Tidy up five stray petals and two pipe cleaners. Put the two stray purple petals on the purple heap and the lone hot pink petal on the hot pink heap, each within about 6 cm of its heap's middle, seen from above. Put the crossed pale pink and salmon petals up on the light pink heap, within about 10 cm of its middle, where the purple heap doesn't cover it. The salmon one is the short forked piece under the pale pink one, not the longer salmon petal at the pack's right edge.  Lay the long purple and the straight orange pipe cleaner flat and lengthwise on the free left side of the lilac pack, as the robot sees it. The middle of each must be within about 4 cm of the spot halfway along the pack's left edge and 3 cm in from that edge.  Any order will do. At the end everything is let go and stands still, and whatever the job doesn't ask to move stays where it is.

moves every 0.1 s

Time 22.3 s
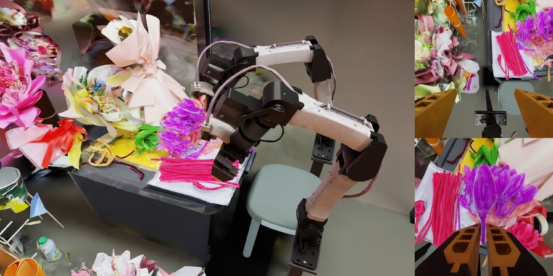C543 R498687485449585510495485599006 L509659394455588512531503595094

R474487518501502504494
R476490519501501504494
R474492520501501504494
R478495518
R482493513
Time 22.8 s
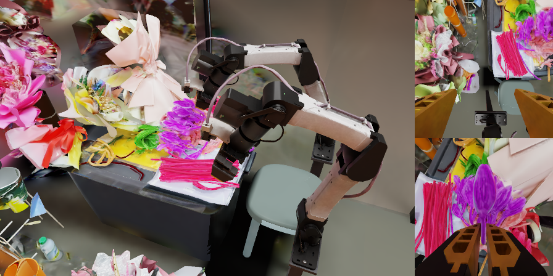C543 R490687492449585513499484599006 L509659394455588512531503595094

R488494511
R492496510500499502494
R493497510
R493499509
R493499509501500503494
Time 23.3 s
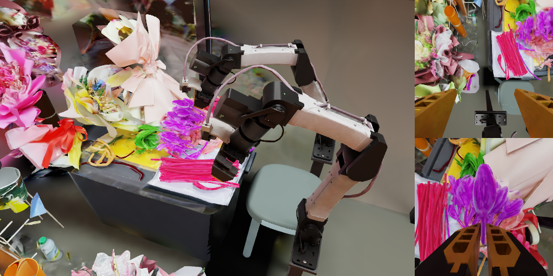C543 R489688495449585513499484599006 L509659394455588512531503595094

R493499509
R496502508
R498502507
R498500505
R497499504
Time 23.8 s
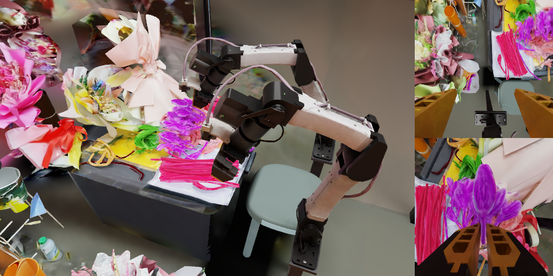C543 R488689496448584514500484599006 L509659394455588512531503595094

R497498504
R497499504
R498499504
R499499503
hold
hold
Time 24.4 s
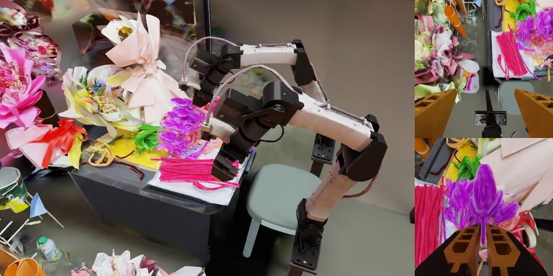C543 R487688497447584514500483599006 L509659394455588512531503595094

hold
hold
R499504501
R498508502
R499511504
R501509503
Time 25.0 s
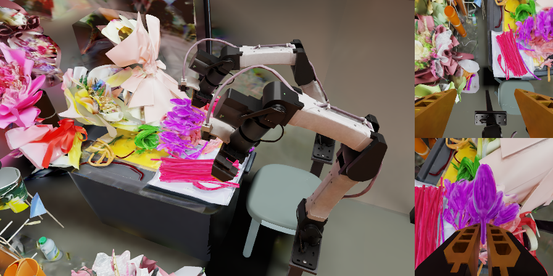C543 R486690498446583514500483599006 L509659394455588512531503595094

R500509503
R500510502
R500511502
R500512503
R500509502
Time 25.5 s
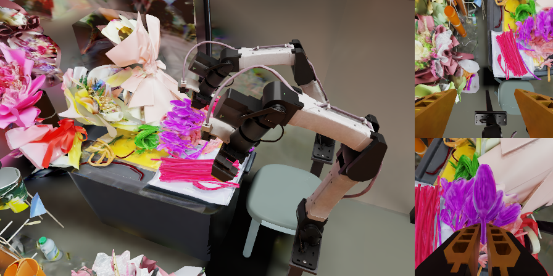C543 R486692499446583514500483599006 L509659394455588512531503595094

R501507501
R501505500500500499522
R501504500500500499522
R501503500500500499515
R501503500
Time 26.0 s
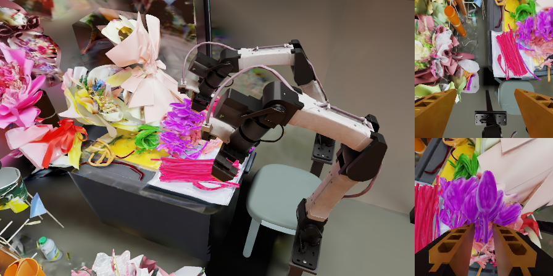C543 R486693499446583514500483599027 L509659394455588512531503595094

R501503500
R501503500
R501502500
hold
hold
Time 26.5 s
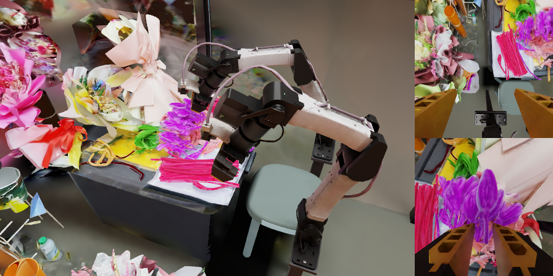C543 R486694499447583514500483599027 L509659394455588512531503595094

hold
R501490495500500502500
R502479491500499504500
R513475491501500502500
R524470493501502501500
R529463483501502503500
R529456473501501507500
R526458469501501509500
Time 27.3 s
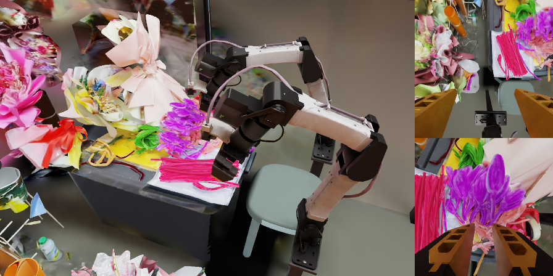C543 R495690494450585514498483598027 L509659394455588512531503595094

R525468469504496508500
R524477470507492508500
R520483477510487507500
R516484484512483507500
R512483492513481507500
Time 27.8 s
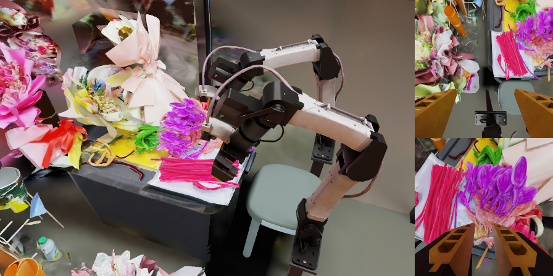C543 R502689484444582512484475596027 L509659394455588512531503595094

R511483494514479506500
R509483494515478506500
R508483493515477506500
R508483493515477506500
R508483493514477506500
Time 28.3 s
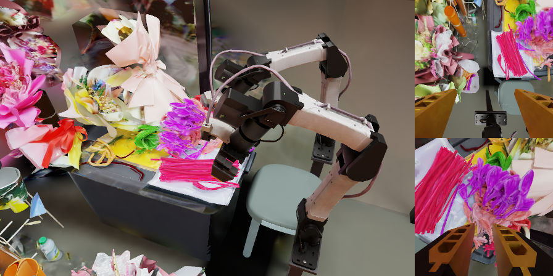C543 R504689484440579510461460583027 L509659394455588512531503595094

R507483493514476506500
R507484493514476506500
R507485493514476506500
R507485493514476505500
R507487494513476505500
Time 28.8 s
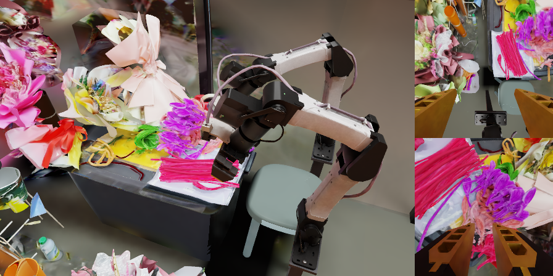C543 R506690483436577506441446561027 L509659394455588512531503595094

R506489494513476505500
R506492494513476505500
R506494496513476505500
R506498497513477504500
R507500498513477504500
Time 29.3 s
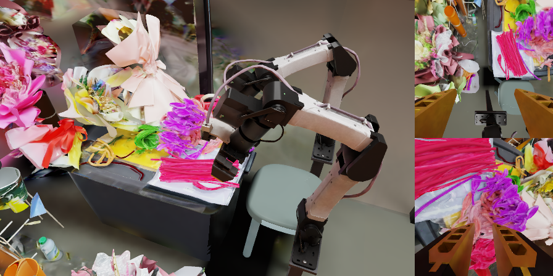C543 R507694481435576499428439533027 L509659394455588512531503595094

R507510499511480504500
R508518502509483504500
R508517502507487503500
R500515499504491503500
R492512496502495504500
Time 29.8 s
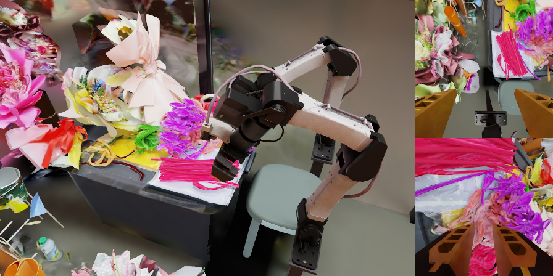C543 R508704482434575496425435514027 L509659394455588512531503595094

R489515495500497503500
R493520496
R494516496
R493509495
R492505494
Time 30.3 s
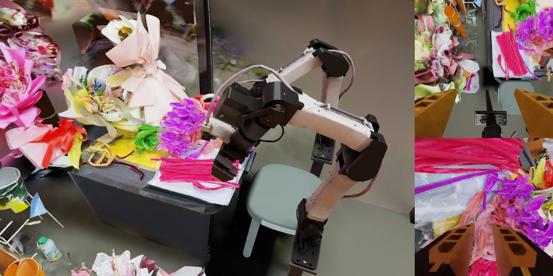C543 R504712481434575495425435512027 L509659394455588512531503595094

R492503493
R491500493
R489497493
R488495494500499503500
R487492494500499503500
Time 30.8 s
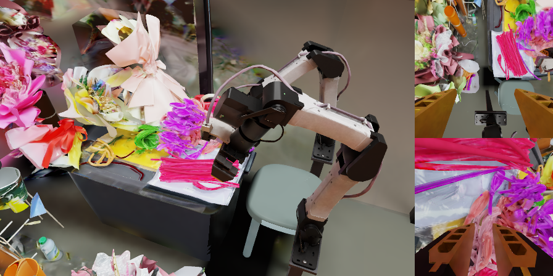C543 R504717481436577496423437512027 L509659394455588512531503595094

R487488494499499504500
R488485494499499505500
R489485494499499505500
R490485494499499505500
R490485494499499505500
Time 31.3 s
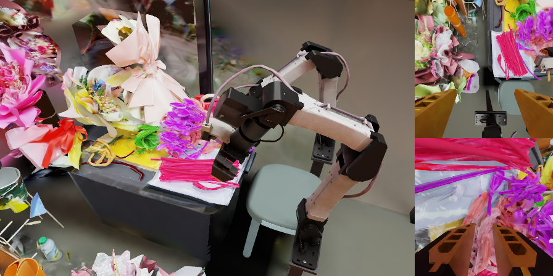C543 R503716481435576495424436512027 L509659394455588512531503595094

R492487494499499504500
R495491495500499503500
R497494497
R499496499
R499496500
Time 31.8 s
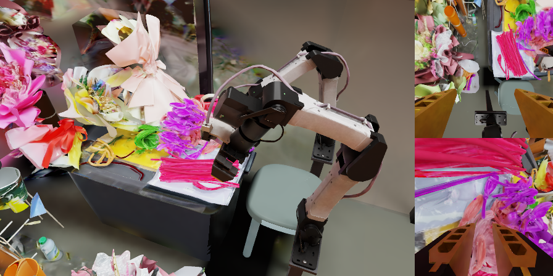C543 R501714480434575495425434511027 L509659394455588512531503595094

R499497500
R499497500
R499497500
R500497500
R500497500
R500498500
R500498500
R500498501
R500498501
R500498501
R500498501
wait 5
R495506498
R490511495500499500500
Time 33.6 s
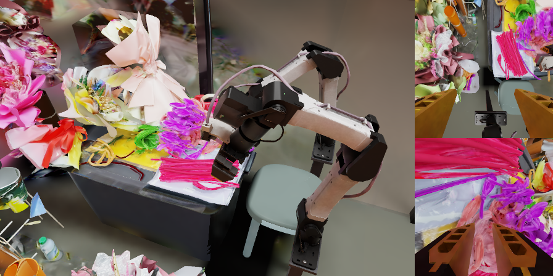C543 R500713479432573494427433511027 L509659394455588512531503595094

R489515494
R492522495501499497500
R496526496501499495500
R496524498501499496500
R495523498501499497500
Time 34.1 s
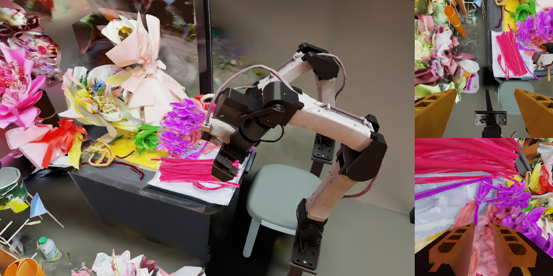C543 R496714478430572494428431511027 L509659394455588512531503595094

R495523498501499496500
R496524498501500496500
R496524498501500496500
R498522499501500496500
R498522499501500496500
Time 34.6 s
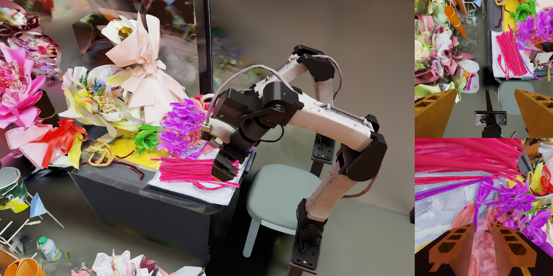C543 R494717478430572494428431511027 L509659394455588512531503595094

R497522499501500496500
R497521499501500496500
R500520499501500496500
R501518499501500496500
R501518499501500496500
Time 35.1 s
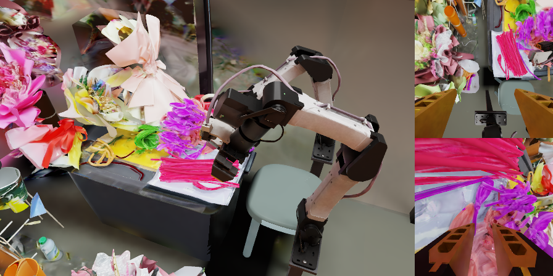C543 R493718478430572494428431511027 L509659394455588512531503595094

R502518499501500496500
R502518499500500496500
R503516500500500496500
R502511501
R502506502
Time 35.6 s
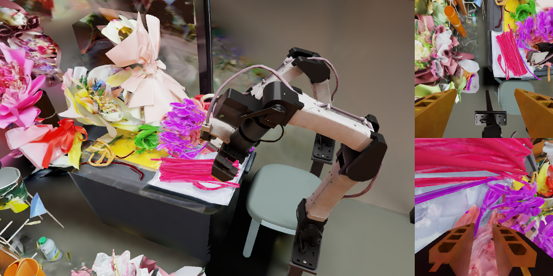C543 R493721477432573494427433510027 L509659394455588512531503595094

R502505502
R502505502
R502504501
R502502501
R501497500
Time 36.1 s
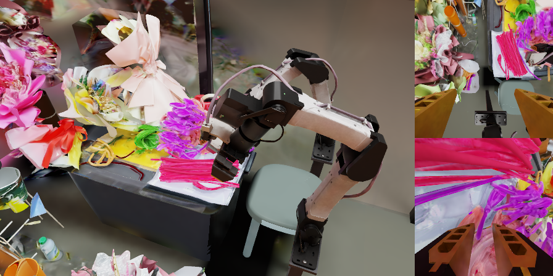C543 R493723477433574494425434510027 L509659394455588512531503595094

R500497500
R500497500
R500497500
R500497500
R500497500
R500497500
R500497499
R500497499
R500497500
R500497500
R500497500
R500497500
R500497500496504501500
R500497500492509500500
R500498500488514500495
R500499499485517500495
R500499500488513500475
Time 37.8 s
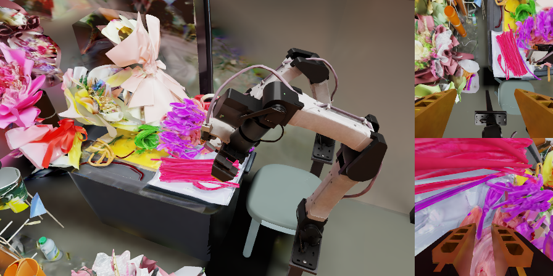C543 R493723477433574494427436522023 L509659394455588512531503595094

R500499500492509500477
R500499500496505500494
R500499500497503500494
R500499501498502500494
hold
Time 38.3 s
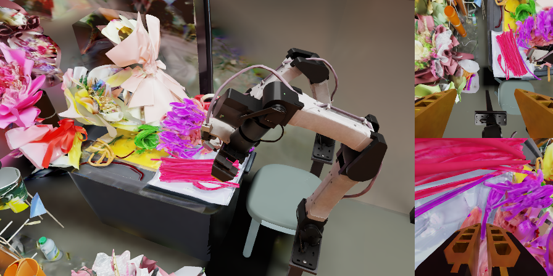C543 R493723477433574494428438530006 L509659394455588512531503595094

hold
hold
hold
R499491499500500502494
R498484499500500504494
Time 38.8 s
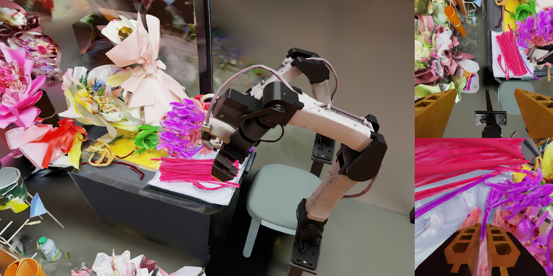C543 R493722477433574494429437532006 L509659394455588512531503595094

R510492497500500502494
R524504495500500499494
R530510495501500497494
R530509493501500496494
R524492497
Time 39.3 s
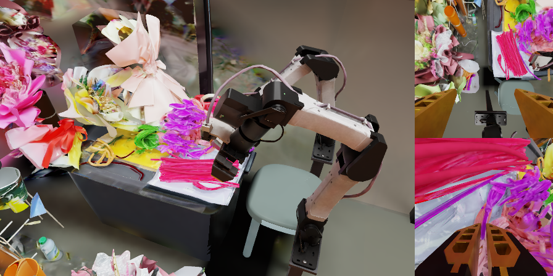C543 R503721476434575494428439532006 L509659394455588512531503595094

R520478501501501500494
R516461505500502502494
R514451506499502503494
R507456505494507505494
R498461501489511508494
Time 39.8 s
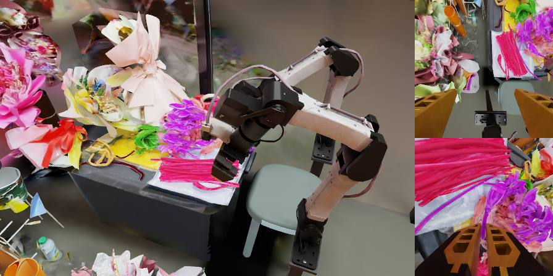C543 R511705477432573494431438537006 L509659394455588512531503595094

R493472499486515508494
R494480498484516507494
R492484498483517507494
R493487499483518506494
R494491499483518504494
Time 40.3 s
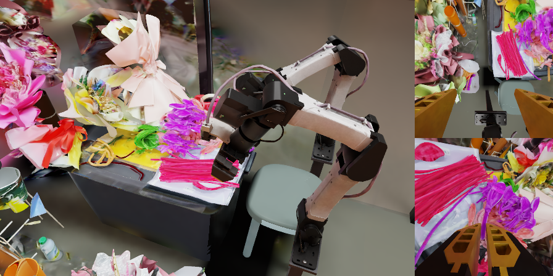C543 R509697477423564494446441560006 L509659394455588512531503595094

R493494497484518504494
R490493497483518505494
R488491498483518505494
R484490499483518505494
R478486499483517506494
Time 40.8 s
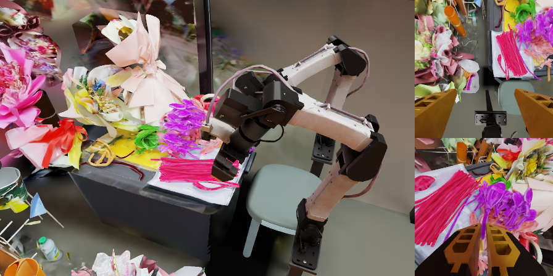C543 R507692476418557497466455583006 L509659394455588512531503595094

R466482499487512506494
R458484500491508504494
R455488501494505503494
R468496502497503501494
R474510507
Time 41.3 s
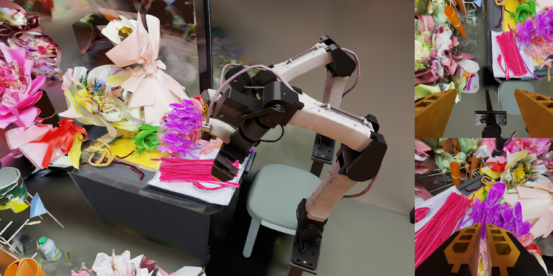C543 R495684474413550498476463590006 L509659394455588512531503595094

R477520512500502497494
R476524514501502497494
R478521511
R481515508
R485514507501500499494
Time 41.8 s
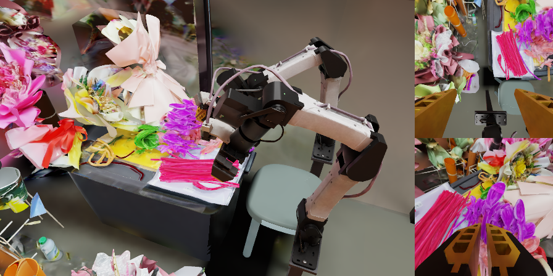C543 R489690479415552501478464591006 L509659394455588512531503595094

R487514506
R488515506501500498494
R489515506
R489515506
R489516506502500498494
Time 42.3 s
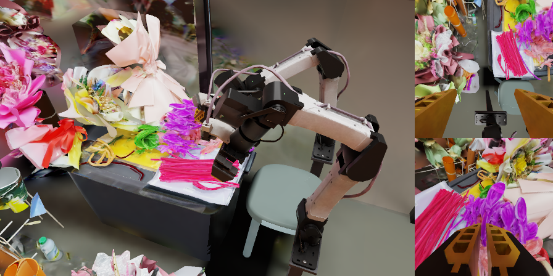C543 R488692480415553501479464591006 L509659394455588512531503595094

R491516506
R491514505
R492511504
R492510503
R492510503
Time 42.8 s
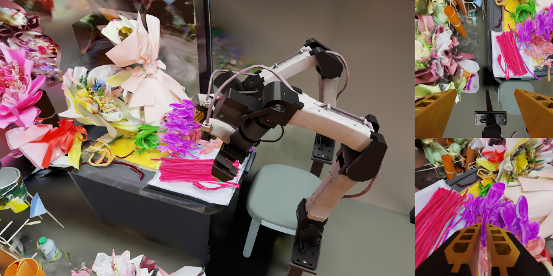C543 R487694481416554501479464591006 L509659394455588512531503595094

R492510503
R494508503
R496503501
R497499500
R498498500
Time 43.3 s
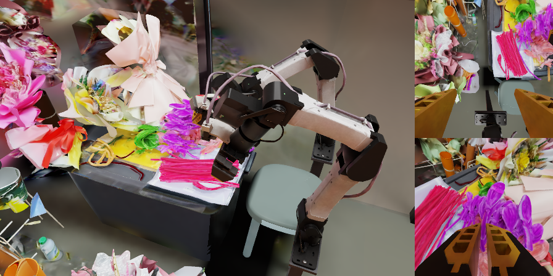C543 R486696481416554502478463590006 L509659394455588512531503595094

hold
hold
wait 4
R501505502500499500494
R501509503500498501494
R503513504500497500494
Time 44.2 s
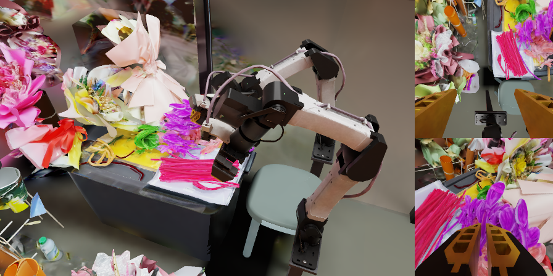C543 R484694482414551501479462590006 L509659394455588512531503595094

R507518502500497497494
R509523501501496496494
R508523501501496497494
R509524502501496496494
R509525502501496496494
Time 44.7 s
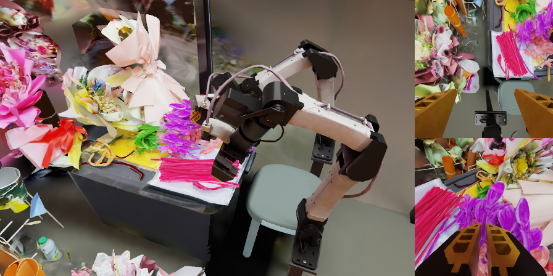C543 R484697484413550498476462589006 L509659394455588512531503595094

R509521500500497496494
R509518499500498496494
R508515498500498496495
R508515499500499496518
R508514499500499496518
